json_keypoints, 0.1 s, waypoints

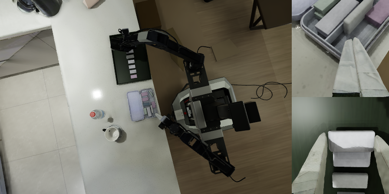R 402 -566 33, -2 -36 -93, -100 6 0, 51. L 315 -57 21, 57 -72 -40, -79 -62 0, 0. Camera 389 -92 1234, -2 -9 -100, -97 23 0
{"right": {"points": [404.4, -522.2, 144.6, 437.6, -567.6, 32.9, 367.0, -563.5, 32.6]}, "left": {"points": [247.7, 28.9, 69.2, 307.6, -63.6, 20.8, 323.4, -51.3, 20.9]}}

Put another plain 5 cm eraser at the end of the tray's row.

{"right": {"points": [402.4, -524.4, 146.2, 431.5, -571.5, 35.1, 367.5, -567.1, 34.9]}, "left": {"points": [244.8, 31.2, 63.9, 303.7, -60.7, 13.0, 319.5, -48.4, 13.1]}}
